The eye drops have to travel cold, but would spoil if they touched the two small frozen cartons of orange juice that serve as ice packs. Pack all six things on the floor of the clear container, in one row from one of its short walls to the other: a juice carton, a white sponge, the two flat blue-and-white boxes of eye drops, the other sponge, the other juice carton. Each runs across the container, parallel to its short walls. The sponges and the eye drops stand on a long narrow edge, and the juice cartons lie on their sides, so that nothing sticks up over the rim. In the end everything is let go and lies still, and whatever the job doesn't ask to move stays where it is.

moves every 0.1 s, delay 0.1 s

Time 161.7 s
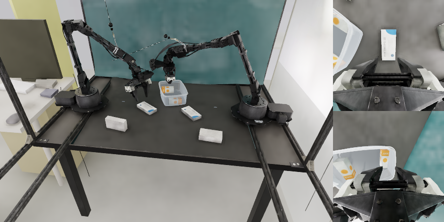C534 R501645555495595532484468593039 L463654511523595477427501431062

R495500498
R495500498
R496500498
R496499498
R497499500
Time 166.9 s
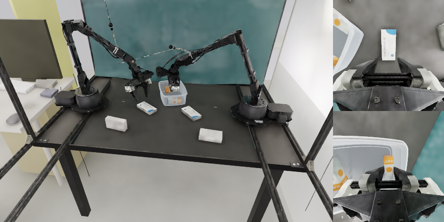C534 R504660555480593530484466593022 L463654511523595477427501431062

R497498498
R497498498
R497498498
R498498499
R498499499
R498499499
R498499499
R498499499
R498499499
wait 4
R498499501501499503490 L499512500499499499500
R497499501501499507490 L499524499
R501504500500500504490 L498528499
R505509501 L497527499
R508513500 L497520499
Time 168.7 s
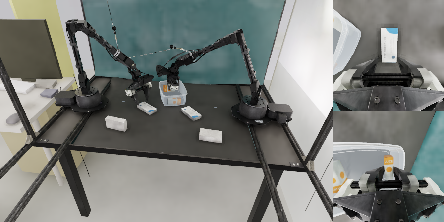C534 R501658555474591532485464592022 L464660511525594477427502431062

R508516500498500497490 L497514499
R509515500498501497490 L497508499
R508515501498501497490 L497505499
R509515501498501497490 L497504499
R509516501498501497490 L497503499
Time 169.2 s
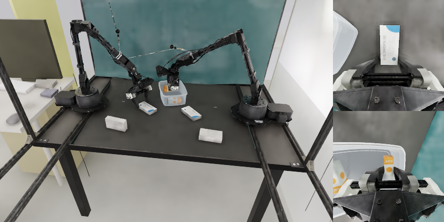C534 R501658555473591531484464592022 L464664511525594477428502431062

R507511501499501498490 L497502499
R507507502 L496502499
R507507502 L498501500
R507508502 L498502500
R506507502
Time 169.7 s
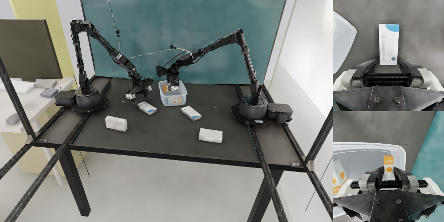C534 R501658555473591531484464592022 L463665511525594477428502431062

R506507502
R506507502
R505507502
R504506501499501499514 L500500500500500500460
R503506499499501499509 L500500500500500500460
R503506499499500499506 L500500500500500500460
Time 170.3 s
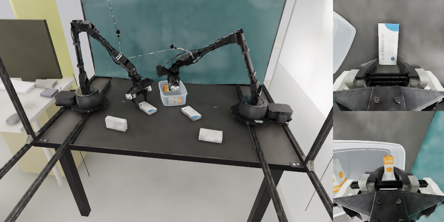C534 R502659555474591531485464592031 L463665511524594477428501431053

R502505499 L500500500500500500460
R502504499 L500500500500500500460
R501502500
R502492495 L500490500
R503483490 L500480500
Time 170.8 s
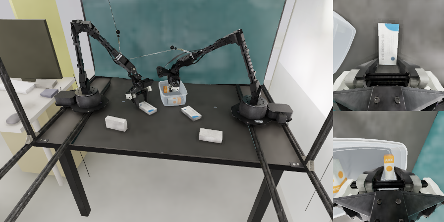C534 R503660555475592530485465592031 L463665511524594477428501431053

R505467484 L493467499497499503490
R505452481502500502500 L488457499494498505490
R502450474503504502505 L482461499491497507490
R499455470504507502505 L479469498490497508490
R497461468504508502500 L479476498490496508490
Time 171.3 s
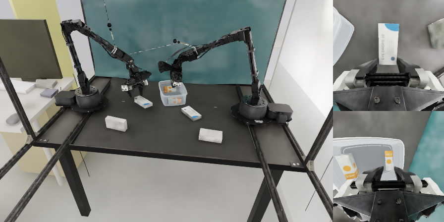C534 R506648549477592532489465593033 L456653510515594469430488430053

R494466465504509501500 L483478497490496508490
R493470464505510501500 L485480497490496508490
R490470463505510501500 L486481496489496508490
R490473474504506502500 L493485498492497505490
R489473475505506502500 L500485498493497505490
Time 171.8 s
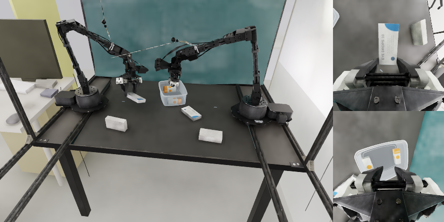C534 R505639532485591539503461592035 L446646508503589454438466430053

R489472472505510502500 L506483497491497505490
R487470464506511502500 L507483496489497507490
R488477471504506502500 L506488498492498505490
R489481471504507500500 L514488497492497505490
R490482471504510500500 L522486496491497507490
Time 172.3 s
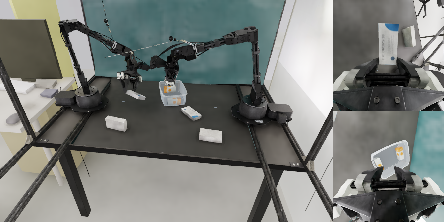C534 R502631521490589545516456589035 L447642507498583444444453432053

R488478465505512500500 L527483495489497508490
R489483471504507500500 L520487496492498505490
R490482471504507500500 L526487496492498504490
R490480471504510500500 L535486495491498505490
R489477466505513500500 L542484493490498506490
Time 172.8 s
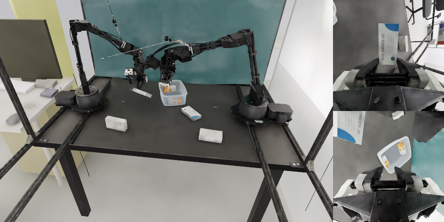C534 R499626509500587550529452583035 L456637506493574433454438436053

R491482471504508500500 L531487493492499503490
R491482470504508500500 L531487493492499503490
R491480469504510500500 L536486493492499504490
R491478467504512500500 L540485492491499504490
R493482472504508500500 L531486493493500502490
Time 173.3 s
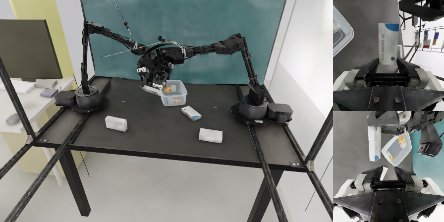C534 R495619495512584553541447574035 L472634505489563423464426444053

R495487484503504501500 L528487494494500501490
R497490495502502502500 L525487494494500501490
R498492499 L523487493494500501490
R499492500 L520487494496500500490
R499492500 L517488494497500499490
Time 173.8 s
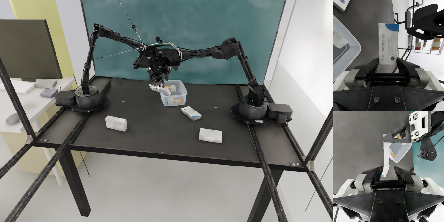C534 R495618491514583554543446572035 L481632504488557418469420449053

R498493500 L514489494497501499490
R499494501 L512489495497501499490
R500496500 L511489495497501499490
R500497500 L511489495497501498490
R500497499 L511489494497501498490
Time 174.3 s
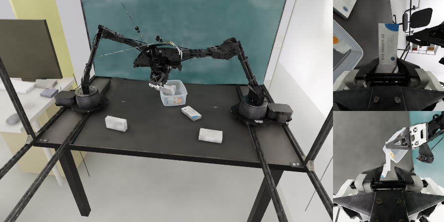C534 R494617491514583555544446571035 L486631503488553416471417452053

R500498499 L509490494
L506490495
L504490495
L503490496
L503491496
